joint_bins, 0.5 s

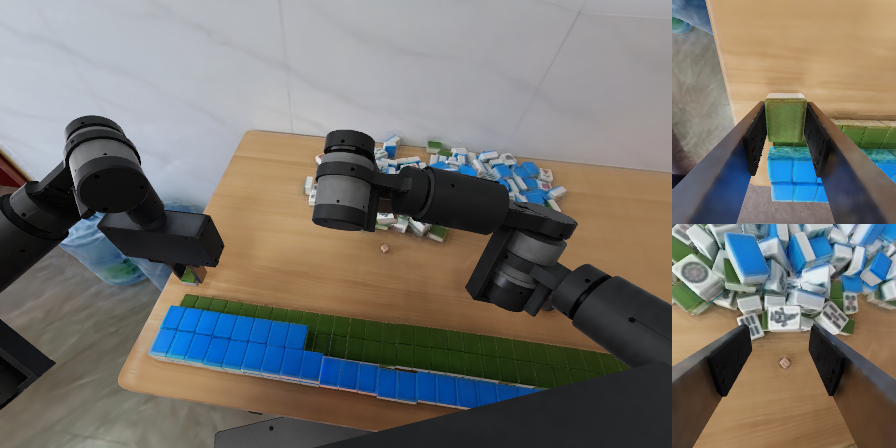R joints 160 -103 19 70 35 -117 -91, 537 -195 90, 35 -34 -87, -41 -89 19, 49. L joints -138 -93 148 -87 -42 113 -48, 487 185 57, 0 0 -100, -33 -94 0, 28. Torso joints 467. Base. Head -12 52. Camera 149 -17 589, 60 -13 -79, -20 -98 1

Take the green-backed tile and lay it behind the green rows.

128 121 113 89 131 143 112 147 142 127 129 131 144 120 135 71 128 128 128 128 128 128
